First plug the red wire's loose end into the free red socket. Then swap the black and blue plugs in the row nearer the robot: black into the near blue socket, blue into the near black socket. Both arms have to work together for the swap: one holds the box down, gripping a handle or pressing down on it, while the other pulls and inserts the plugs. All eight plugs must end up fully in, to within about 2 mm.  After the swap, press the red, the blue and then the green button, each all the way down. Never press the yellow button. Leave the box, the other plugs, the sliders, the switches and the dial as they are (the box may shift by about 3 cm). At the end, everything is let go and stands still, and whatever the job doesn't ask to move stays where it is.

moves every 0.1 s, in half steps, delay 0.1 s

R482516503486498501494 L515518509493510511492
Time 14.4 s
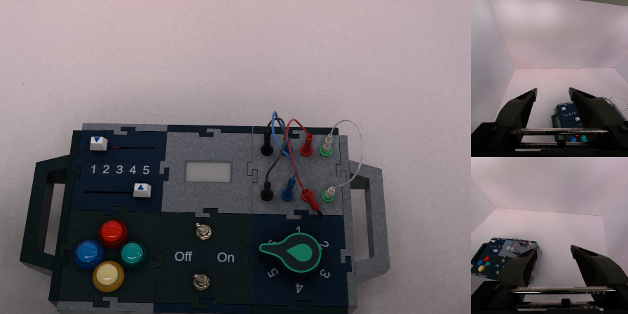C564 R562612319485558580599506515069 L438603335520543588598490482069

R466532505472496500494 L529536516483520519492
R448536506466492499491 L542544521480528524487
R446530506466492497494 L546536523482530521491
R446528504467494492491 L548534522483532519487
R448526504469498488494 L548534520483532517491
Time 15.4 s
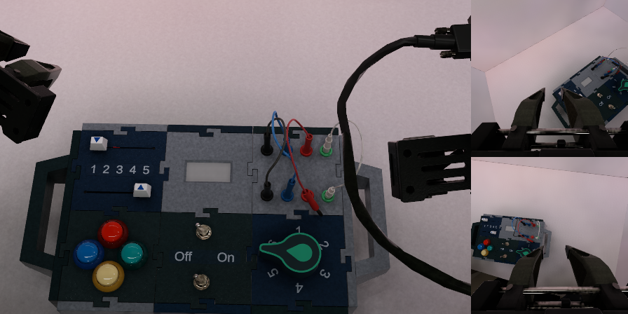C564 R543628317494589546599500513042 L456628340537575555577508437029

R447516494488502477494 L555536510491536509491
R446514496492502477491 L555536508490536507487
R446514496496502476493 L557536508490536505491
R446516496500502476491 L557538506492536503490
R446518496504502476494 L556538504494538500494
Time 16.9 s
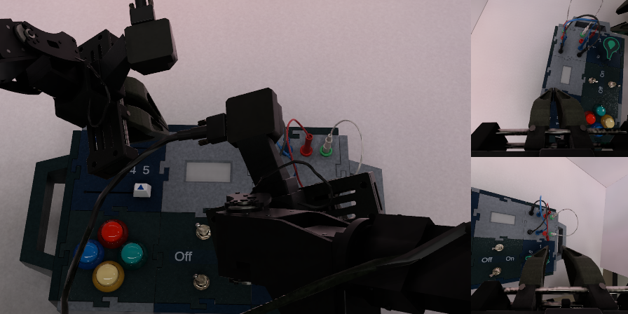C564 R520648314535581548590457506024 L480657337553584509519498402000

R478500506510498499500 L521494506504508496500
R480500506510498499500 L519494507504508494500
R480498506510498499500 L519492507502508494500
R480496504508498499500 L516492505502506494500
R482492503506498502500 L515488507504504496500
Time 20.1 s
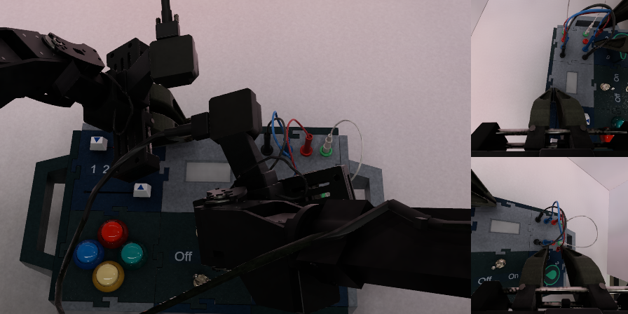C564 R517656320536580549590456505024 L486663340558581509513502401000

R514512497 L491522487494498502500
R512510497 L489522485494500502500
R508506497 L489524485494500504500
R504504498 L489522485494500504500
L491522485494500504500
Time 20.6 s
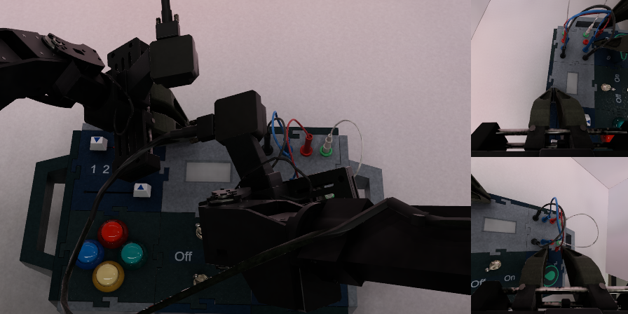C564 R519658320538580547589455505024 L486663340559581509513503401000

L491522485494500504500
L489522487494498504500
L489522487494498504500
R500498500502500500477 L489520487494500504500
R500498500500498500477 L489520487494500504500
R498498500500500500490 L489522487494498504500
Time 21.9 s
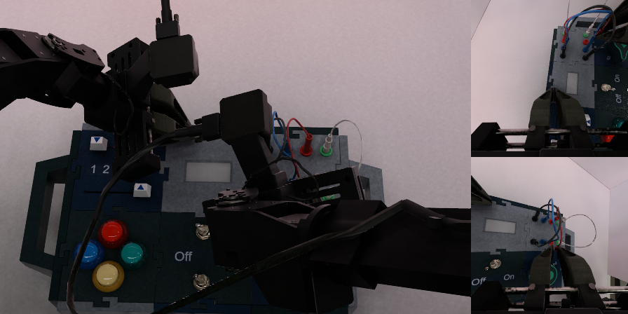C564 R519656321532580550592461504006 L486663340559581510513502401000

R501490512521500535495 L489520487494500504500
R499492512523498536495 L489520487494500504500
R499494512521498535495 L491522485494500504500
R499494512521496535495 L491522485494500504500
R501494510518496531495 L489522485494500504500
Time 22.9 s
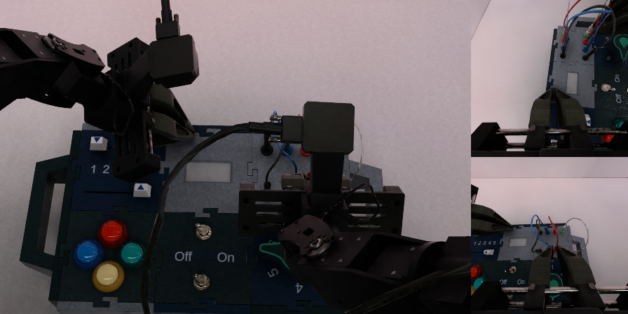C564 R519654324500573568600501499007 L486663340559581510513502401000

L489520487494500504500
L489522485494500504500
L489520487494500504500
L489522485494500504500
L489520487494500504500
L491520487494500504500
L491522485494500504500
L491522485494500504500
R498502500 L489522485494500504500
R498504500498498498495 L489520487494498504500
R500506500 L489520487494500504500
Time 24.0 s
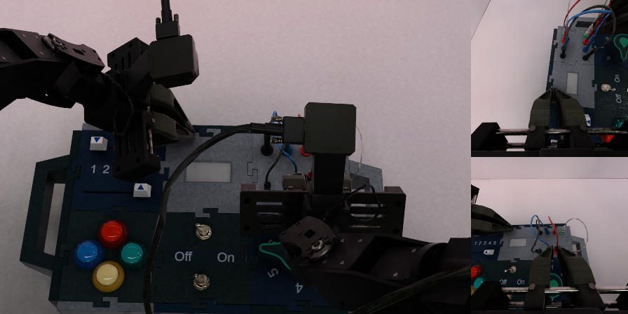C564 R519654324500573569600501499007 L486663340559581510513502401000

R502510500 L489520487494500504500
R502512500498500496495 L489520487494500504500
R504514500 L491520485494500504500
R504514498 L491520487494500504500
R504512500498500494495 L489522485494500504500
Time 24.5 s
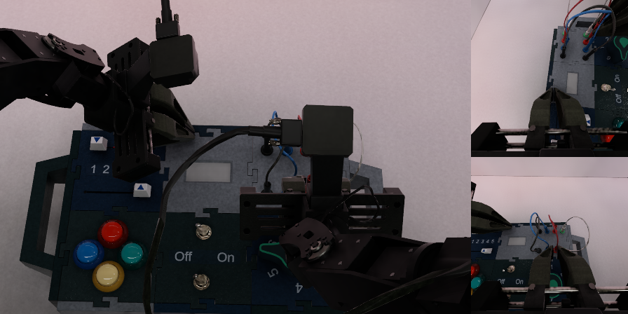C564 R519656324501573568600499500007 L486663340559581510513502401000

R504512498 L489520487494500504500
R504512500 L489520487494498504500
R504512498 L489520487494500504500
R504510498 L489522485494500504500
R504508498 L489520487494500504500
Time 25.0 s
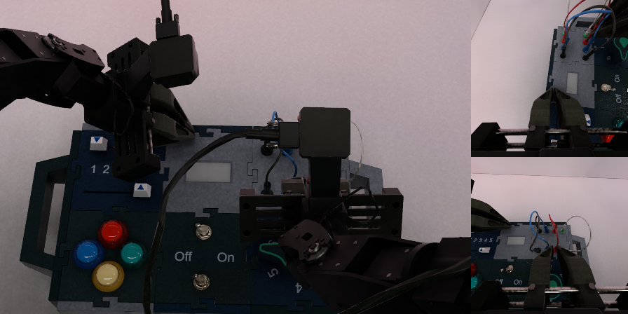C564 R519656324501573568600498501006 L486663340559581510513502401000

R506510498 L489520487494500504500
R504508498 L491522485494500504500
R500500500500500500495 L491520485494500504500
L489520487494500504500
L489520487494500504500
L489522485494500504500
R502510498 L491520487494500504500
R502516498 L491520485494500504500
R502514498 L489520487494500504500
R502514496 L489520487494500504500
R504516496 L489520487494500504500
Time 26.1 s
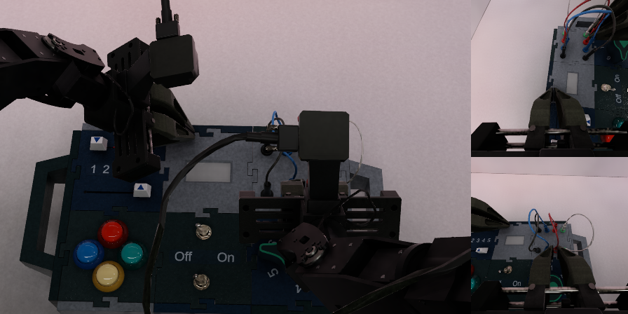C564 R519658324501573568600499500006 L486663340559581510513502401000

R504518494 L491520487494500504500
R506520494 L491520485494500504500
R506522494 L489522485494500504500
R506518494 L489520487494500504500
R506518494 L489520487494500504500
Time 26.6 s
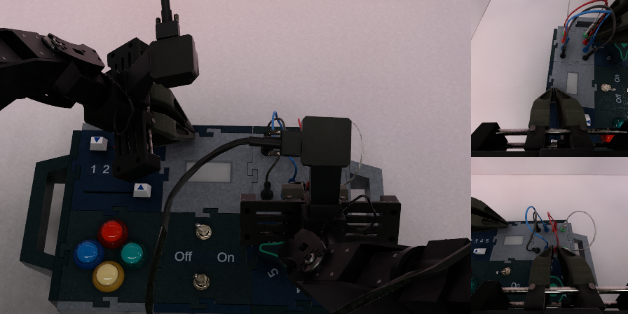C564 R519660324501572569600500499006 L486663340559581510513502401000

R506518494 L489520487494500504500
R506516494496498496495 L491520485494500504500
R505518492496498496495 L489522485494500504500
R505518492496498496495 L489520487494500504500
R505518492496498496495 L489520487494500504500
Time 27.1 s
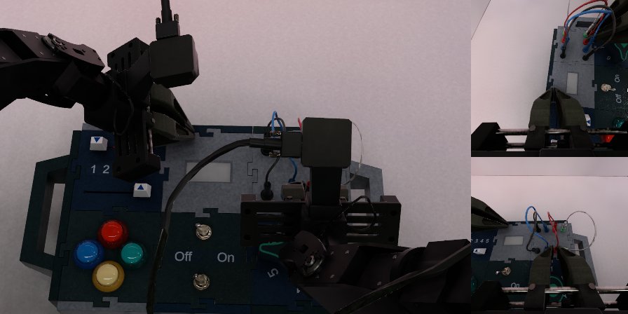C564 R519660324500572570600500500006 L486663340559581510513502401000

R505518492496498496495 L491522485494500504500
R506516494496498496495 L489522485494500504500
R505516492496498496495 L489520487494500504500
R504510496496498496495 L489522485494500504500
R502502500494498496495 L489522485494500504500
R500502500496498496514 L489520487494500504500
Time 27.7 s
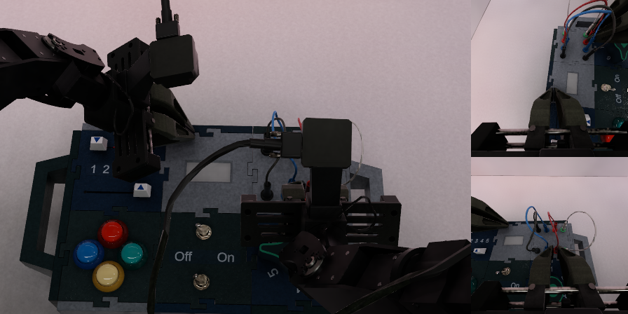C564 R519660324500572569600499501006 L486663340559581510513502401000

R502504498496500498507 L489520487494498504500
L491520487494500504500
R496498502 L489520487494500504500
R496496502 L489520487494500504500
R498496502 L489520487494500504500
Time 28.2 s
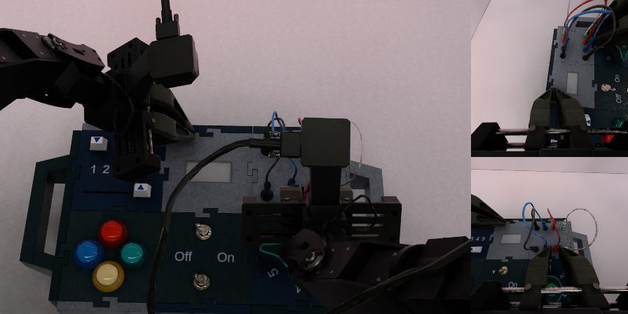C564 R520661323502574568600498500013 L486663340559581510513502401000

R498496502 L491522485494500504500
R497482490 L491520485494500504500
R496470478 L489520487494500504500
R486466473502502502500 L489522487494500504500
R474474470504500500500 L489522485494500504500
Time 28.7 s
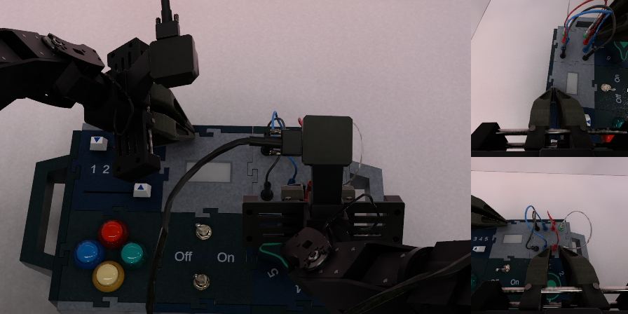C564 R520657321502573568600498500013 L486663340559581510513502401000

R464482479506500500500 L489520487494500504500
R455486491508500501500 L489520487494498504500
R460492497506500502500 L489522485494500504500
R466496497 L489520487494500504500
R470496498504500502500 L489520487494498504500
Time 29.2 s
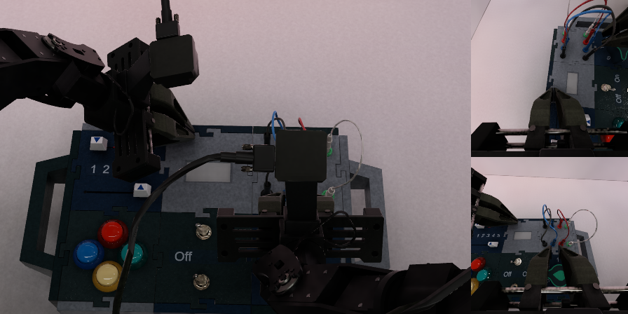C564 R514655319503571570600496499013 L486663340559581510513502401000

R476496498 L489520487494500504500
R478498500504500502500 L489520487494500504500
R476500502 L489520487494498504500
R476502504504500502500 L489522485494500504500
R476500504 L489522485494500504500
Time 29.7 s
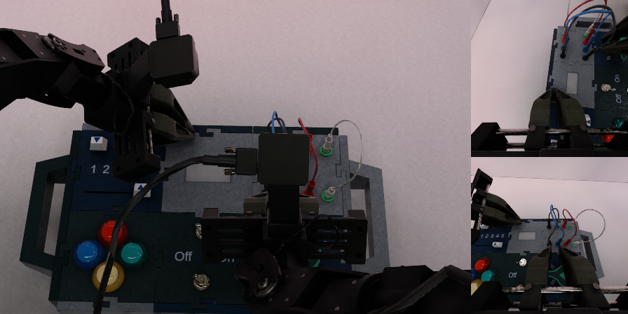C564 R511656319504570572600496499013 L486663340559581510513502401000

R480498502 L489520487494500504500
R486496501 L489520487494500504500
R488496499 L489520487494500504500
R488496499 L491520487494500504500
R488496499 L489520487494500504500
R488496499 L489520487494500504500
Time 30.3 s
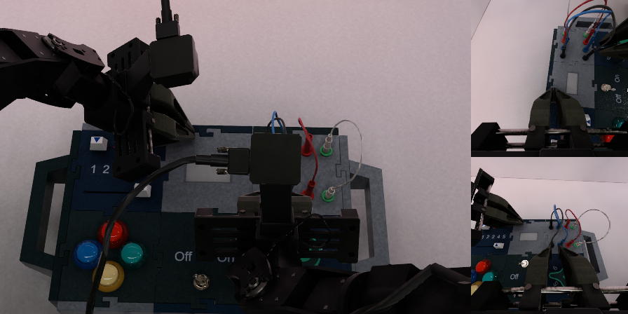C564 R509656320504569572600496499013 L486663340559581510513502401000

R492496499 L489520487494500504500
R494496498 L489520487494500504500
L489520487494500504500
L491520485494500504500
L491522485494500504500
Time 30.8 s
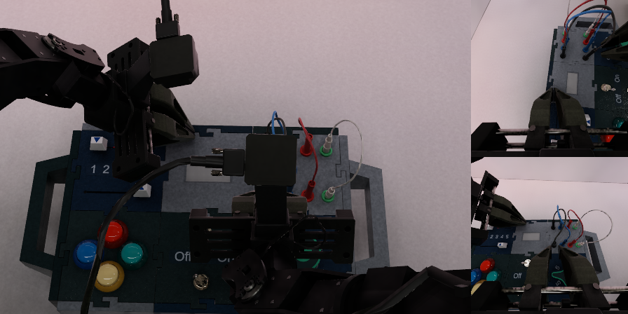C564 R508656320503569572600497499013 L486663340559581510513502401000

L489520487494500504500
R499506508 L489520487494500504500
R499510514 L489522485494500504500
R501514516 L489522485494500504500
R505510514 L491522485494500504500
R505510514 L489520487494498504500
R503510516 L489520487494498504500
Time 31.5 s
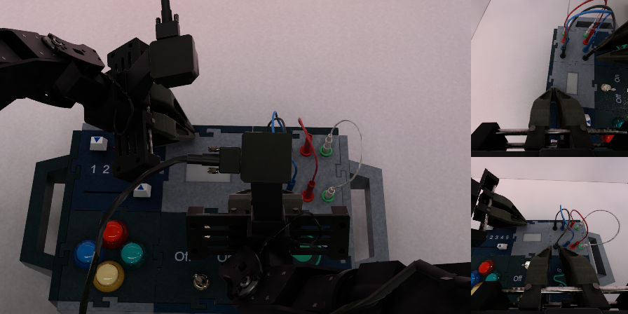C564 R507657321502569573600497500013 L486663340559581510513502401000

R503512518 L489520487494500504500
R505512518 L489520487494500504500
R505508512 L489520487494500504500
R505506508 L491520485494500504500
R504502506 L491522485494500504500
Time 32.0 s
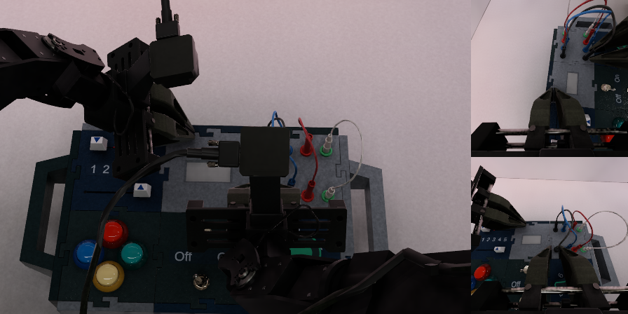C564 R507659323502569573600497500013 L486663340559581510513502401000

R504502504 L489520487494500504500
R504502504 L489522487494500504500
R504502504 L489520487494500504500
R504502504 L489522485494500504500
L489520487494500504500
L491520485494500504500
L489520487494500504500
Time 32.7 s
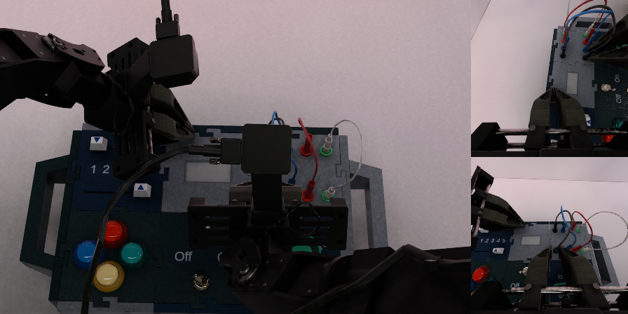C564 R508659324502569572600497499013 L486663340559581510513502401000

L489520487494500504500
R500500500500500502488 L489520487494500504500
R502500500500500502488 L491520485494500504500
R500500498500500500495 L491522485494500504500
R498500498500498500495 L489520487494500504500
R500500500500498500495 L489520487494500504500
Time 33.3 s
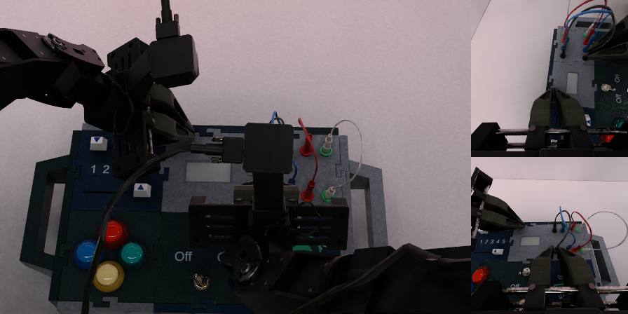C564 R508659324503569573600498499006 L486663340559581510513502401000

R498488498 L489520487494500504500
R498474498 L491520485494500504500
R498468498 L491520487494500504500
R496464500502502504495 L489520487494500504500
R480474500502502520496 L489522485494500504500
R466484499502500530496 L489520487494500504500
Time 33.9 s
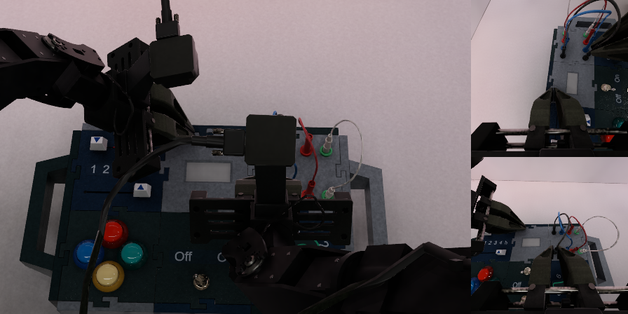C564 R507655324501569572600501498006 L486663340559581510513502401000

R472492496502498524496 L489520487494500504500
R480498496501498518496 L489520487494500504500
R484500495501500518496 L491520485494500504500
R484502495501498518496 L489522485494500504500
R486504495499498516496 L489522485494500504500
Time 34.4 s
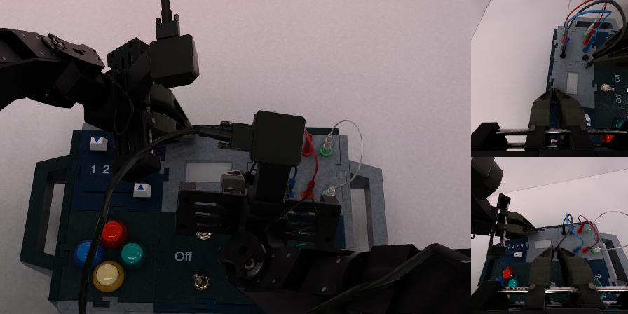C564 R501654324488567573598520497006 L486663340559581510513502401000

R490508495499498508496 L489520487494500504500
R496514494 L489522485494500504500
R498514494 L489520487494500504500
R500510496 L489522485494500504500
R498504496 L489520487494500504500
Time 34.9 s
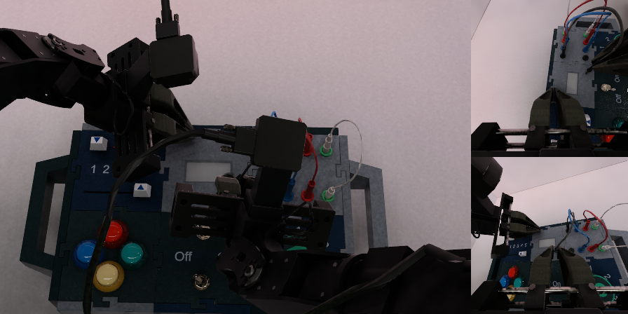C564 R500656324485567573597524497006 L486663340559581510513502401000

R500502496 L489520487494500504500
R500502496 L491520485494500504500
R498502496 L489522485494500504500
R498502496 L489520487494500504500
R500502496 L489520487494500504500
L491520487494500504500
L491522485494500504500
L491522485494500504500
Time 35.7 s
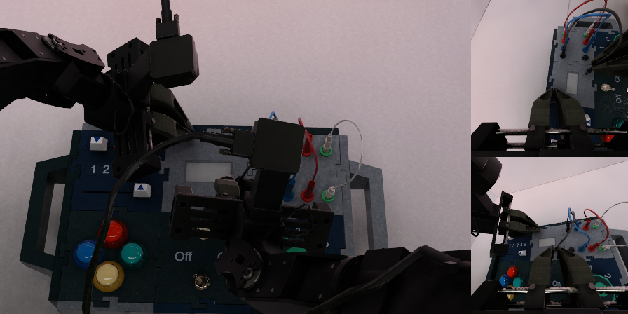C564 R499656324485567573597523498006 L486663340559581510513502401000

L489522485494500504500
R502502500500500500514 L489520487494500504500
R502502502500500500512 L489520487494500504500
R505490486500500498509 L489520487494500504500
R508476471 L489520487494500504500
R520474470498498494500 L489520487494500504500
R534476477495498492500 L491522485494500504500
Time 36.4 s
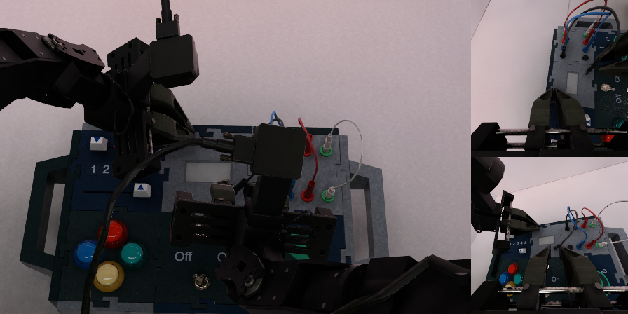C564 R500654320486567572598522499017 L486663340559581510513502401000

R547488490493500488500 L491520487494500504500
R548496498491500487500 L489520487494500504500
R544502503491502489500 L489522485494500504500
R538502503493502490500 L489522485494500504500
R530500504495502492500 L489520487494500504500
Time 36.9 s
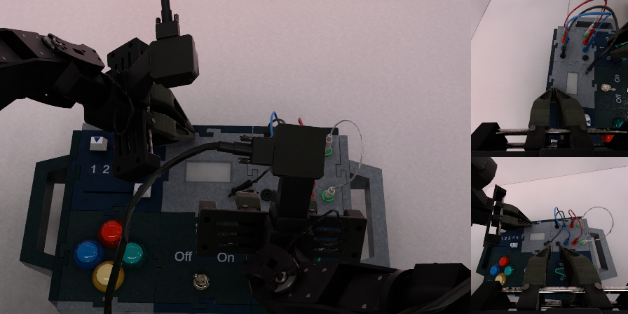C564 R508653318491572569599512500017 L486663340559581510513502401000

R520500502 L489522485494500504500
R518502505496502498496 L489520487494500504500
R519504507496500496500 L489520487494498504500
R523506510496502494500 L489520487494500504500
R521506510 L491520485494500504500
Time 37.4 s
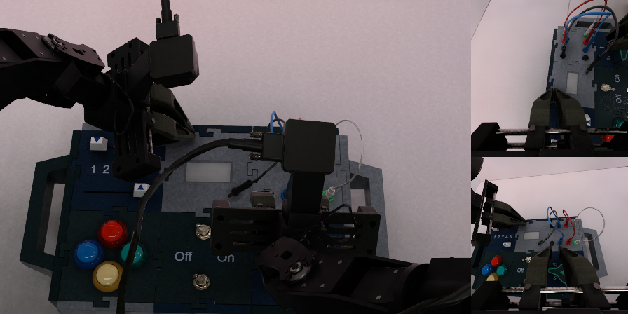C564 R512654319494574567600508500014 L486663340559581510513502401000

R519506507 L489520487494500504500
R512504505 L489520487494500504500
R510502503 L489522485494500504500
R508500503 L491520485494500504500
R506500504 L489520487494500504500
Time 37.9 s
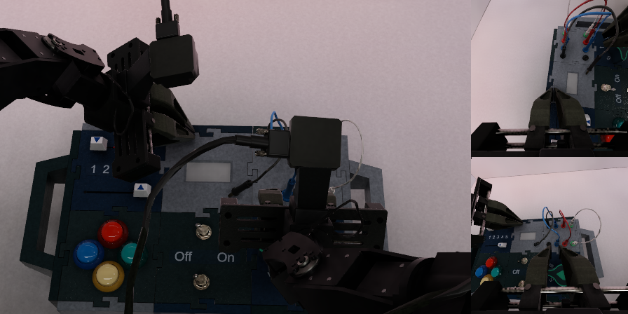C564 R513655319495575566600507500014 L486663340559581510513502401000

R506500504 L489520487494500504500
R506500504 L489520487494500504500
R504498504 L491520487494500504500
L491520485494500504500
L489520487494500504500
L489520487494500504500
L489520487494500504500
L491520485494500504500
L491520487494500504500
R501508508500500498500 L489520487494500504500
R501514512 L489520487494500504500
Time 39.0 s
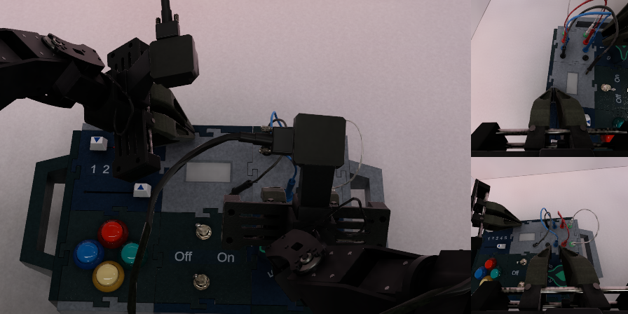C564 R514655320495575566600508499014 L486663340559581510513502401000

R501518516 L489520487494500504500
R497512512 L491522485494500504500
R495508512 L491520487494500504500
R493508515 L489520487494500504500
R493510517 L489520487494500504500
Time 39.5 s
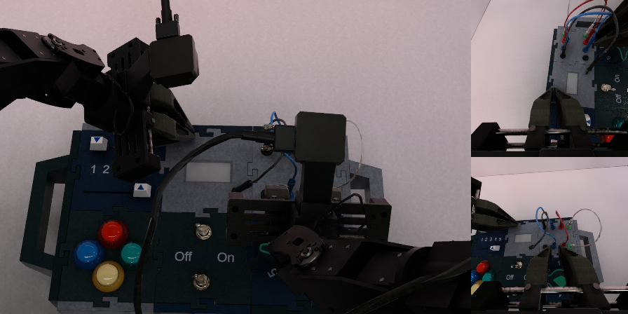C564 R515658322496575566600506499014 L486663340559581510513502401000

R491510519 L489522485494500504500
R491508515 L491522485494500504500
R493504513 L491520485494500504500
R495500508 L489520487494500504500
R494500506 L489520487494500504500
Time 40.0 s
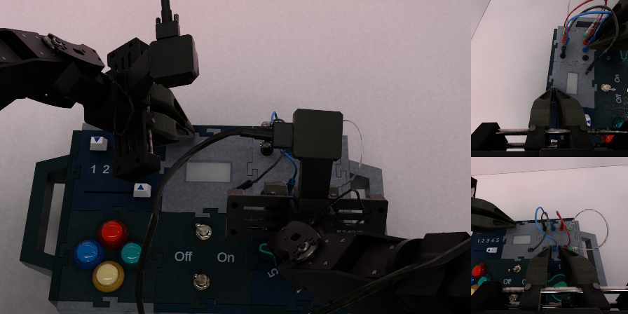C564 R515659323496575566600506500014 L486663340559581510513502401000

R494498506 L489520487494500504500
R494500506 L489520487494500504500
R494500504 L491520487494500504500
R494498502 L489520487494500504500
L491522485494500504500
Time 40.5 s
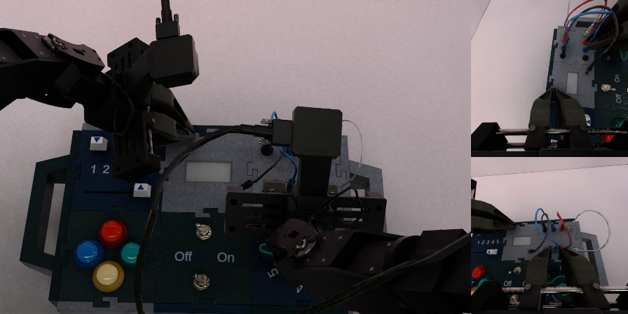C564 R514659324496575566600507499014 L486663340559581510513502401000

L489520487494500504500
L489520487494500504500
L489522485494500504500
R500500500500500500487 L491522485494500504500
R500500500500500500487 L489520487494500504500
R500500500500500500495 L489520487494500504500
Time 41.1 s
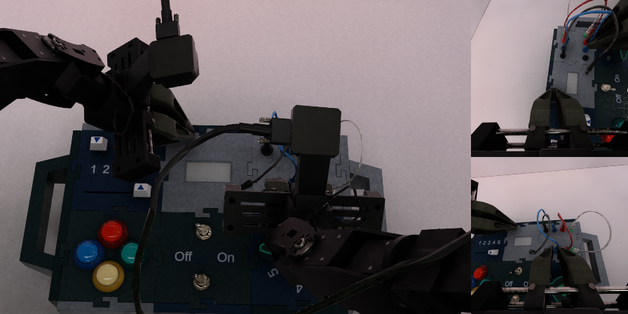C564 R514659324496575566600507499006 L486663340559581510513502401000

R500502500500500500495 L489522485494500504500
R502500500500500500495 L491520485494500504500
R500486500 L489520487494500504500
R502472500 L489520487494500504500
R494466500 L489520487494500504500
R488466501 L491520485494500504500
R480478502 L491520487494500504500
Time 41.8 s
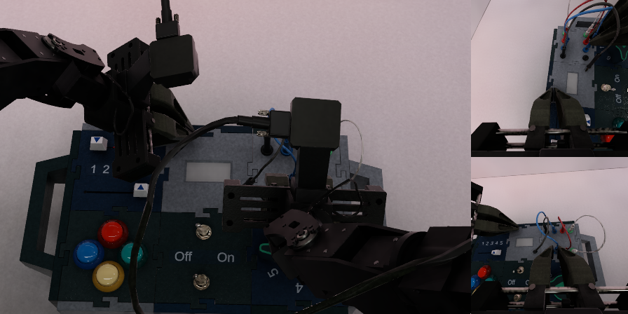C564 R514656325497575566600506498006 L486663340559581510513502401000

R478486502 L489520487494500504500
R476492500 L489520487494500504500
R476498498 L489522485494500504500
R476498498 L491520487494500504500
R476498498 L489520487494500504500
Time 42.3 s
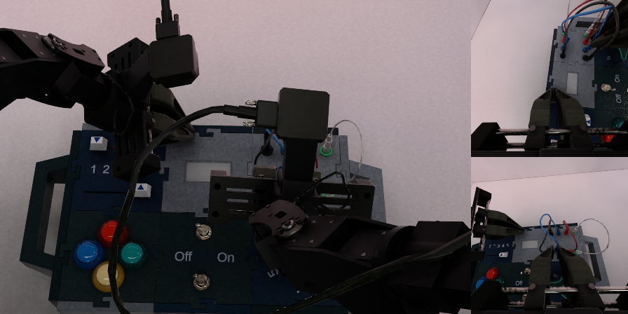C564 R510654325497575566600507497006 L486663340559581510513502401000

R482498497 L489522485494500504500
R488498499 L489522485494500504500
R492498499 L489520487494500504500
R494498496 L489520487494500504500
R494498496 L491520485494500504500
R494498496 L489522485494500504500
R494498498 L489520487494500504500
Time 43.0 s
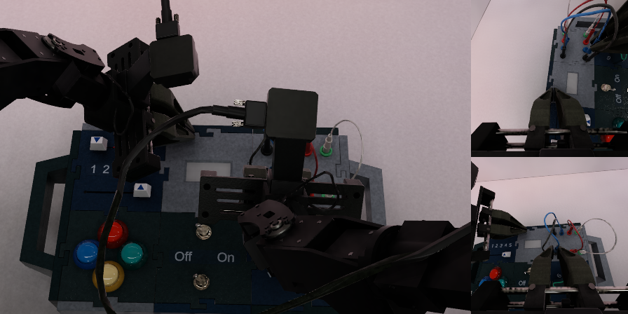C564 R508654325496575566600507498006 L486663340559581510513502401000

R496498500 L489520487494500504500
L489520487494500504500
L491520487494500504500
L491520485494500504500
R500504496498502500495 L491522485494500504500
R502506494496504502495 L489520487494500504500
R504510496 L489520487494500504500
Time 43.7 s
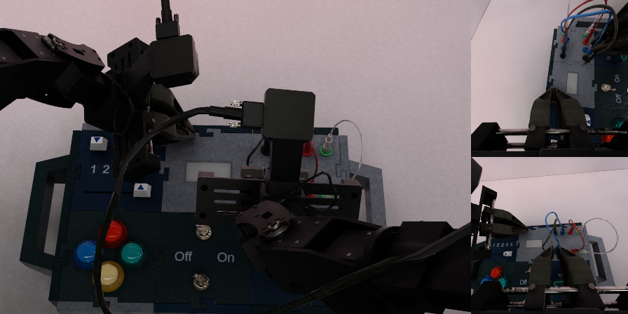C564 R508654325496575566600507497006 L486663340559581510513502401000

R504510498498502498495 L489520487494500504500
R506510498 L491522485494500504500
R506512498 L491522485494500504500
R506512498498500496495 L489520487494500504500
R506512498 L489520487494500504500
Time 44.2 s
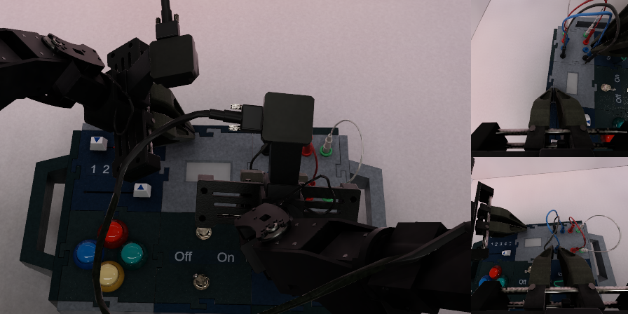C564 R508656324497576565600507497006 L486663340559581510513502401000

R506512498 L489520487494500504500
R508512497498502496495 L489520487494500504500
R508510497 L491520485494500504500
R506506498 L489520485494500504500
R506506498 L489520487494500504500
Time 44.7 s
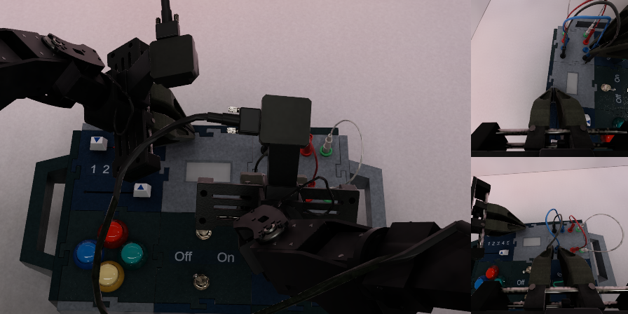C564 R508657324498576565600505497006 L486663340559581510513502401000

R506506498 L489520487494500504500
R506506498 L489522485494500504500
R506506498 L489520487494500504500
R506506498 L489520487494500504500
R504504498 L489522485494500504500
R500500500 L491522485494500504500
L491520485494500504500
L489520487494500504500
L489520487494500504500
